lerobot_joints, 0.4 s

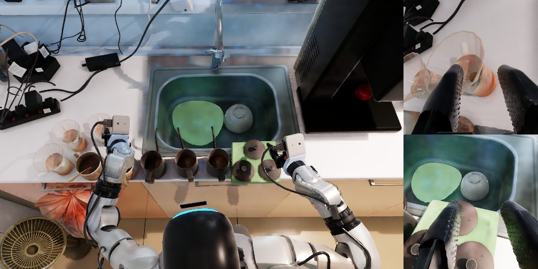R joints 23 -74 -31 -33 93 36 -16, 287 -253 159, 87 11 -48, 12 -99 -1, 39. L joints -54 49 -25 7 -51 65 35, 431 253 125, 81 34 -47, 7 -86 -50, 33. Camera 11 -5 862, 44 -4 -90, -14 -99 -3
{"right_j1.pos": 23.4, "right_j2.pos": -74.1, "right_j3.pos": -30.5, "right_j4.pos": -33.2, "right_j5.pos": 92.9, "right_j6.pos": 35.9, "right_j7.pos": -16.5, "right_grip.pos": 50, "left_j1.pos": -53.5, "left_j2.pos": 48.6, "left_j3.pos": -25.3, "left_j4.pos": 6.8, "left_j5.pos": -51.4, "left_j6.pos": 65.2, "left_j7.pos": 35.2, "left_grip.pos": 42}

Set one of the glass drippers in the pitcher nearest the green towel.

{"right_j1.pos": 23.4, "right_j2.pos": -74.1, "right_j3.pos": -30.5, "right_j4.pos": -33.2, "right_j5.pos": 92.9, "right_j6.pos": 35.9, "right_j7.pos": -16.5, "right_grip.pos": 50, "left_j1.pos": -60.8, "left_j2.pos": 43.6, "left_j3.pos": -34.1, "left_j4.pos": 29.5, "left_j5.pos": -40.7, "left_j6.pos": 50.9, "left_j7.pos": 22.2, "left_grip.pos": 42}
